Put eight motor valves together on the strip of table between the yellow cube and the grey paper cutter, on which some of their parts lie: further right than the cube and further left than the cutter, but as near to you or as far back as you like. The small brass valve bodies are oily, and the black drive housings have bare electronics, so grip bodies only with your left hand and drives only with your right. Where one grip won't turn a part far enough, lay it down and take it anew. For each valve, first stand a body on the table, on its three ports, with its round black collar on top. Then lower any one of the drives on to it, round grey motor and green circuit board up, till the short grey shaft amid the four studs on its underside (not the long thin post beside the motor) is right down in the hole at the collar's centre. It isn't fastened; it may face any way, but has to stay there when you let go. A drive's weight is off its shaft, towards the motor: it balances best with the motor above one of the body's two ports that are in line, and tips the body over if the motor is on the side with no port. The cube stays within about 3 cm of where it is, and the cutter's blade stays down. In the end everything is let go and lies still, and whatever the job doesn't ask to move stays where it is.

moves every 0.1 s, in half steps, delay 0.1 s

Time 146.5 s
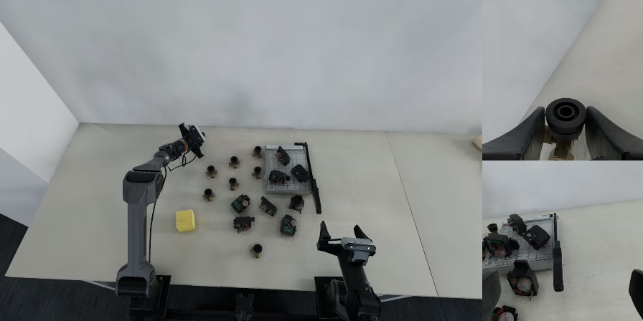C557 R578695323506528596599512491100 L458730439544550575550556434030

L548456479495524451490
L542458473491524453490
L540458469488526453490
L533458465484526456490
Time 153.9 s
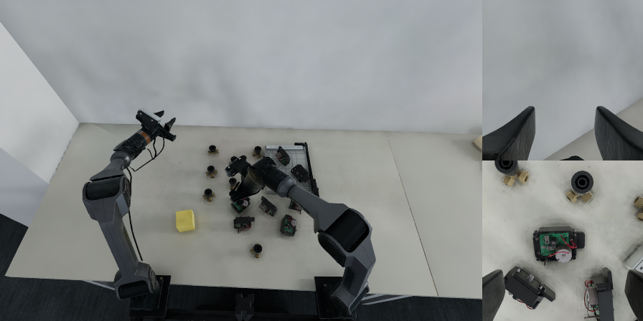C557 R506706359484596521576498566093 L431687430542521588584528454045

R469572499495492489500 L428464478497466508500
R477550502497494493500 L421458471497462508500
R485522504 L418460464496460507500
R494502506 L422464462496462507500
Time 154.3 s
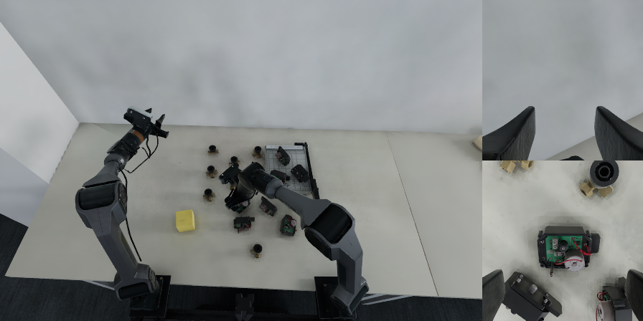C557 R502716358489598517573497568093 L423681428528521594589530466045

R496496507 L425470454494464506500
R497496505 L426474445492464504500
R498498503 L428478442491464503500
L430484436489464502500
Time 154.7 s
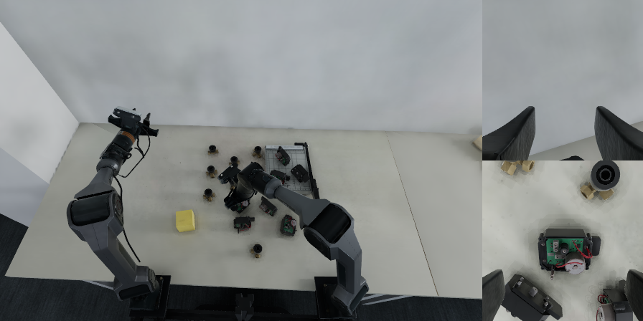C557 R502717358489598517573497568093 L412674421509523597593532484045

L434488429488464499500
L435490425487464498500
L452498446488476499500
L458502440487476498500
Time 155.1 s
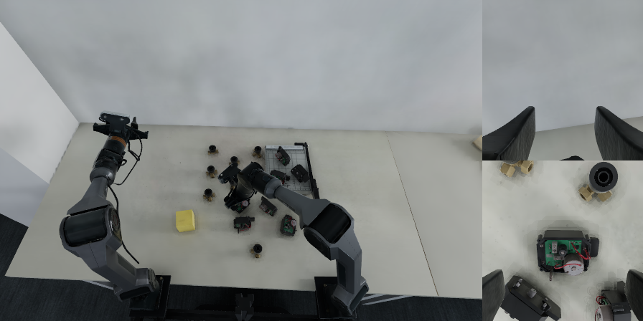C557 R502716358489598518573496568093 L402668410489526596595531502045

L460508430485476497500
L456508415483472496500
L464508435487478498500
L468514433486478495500
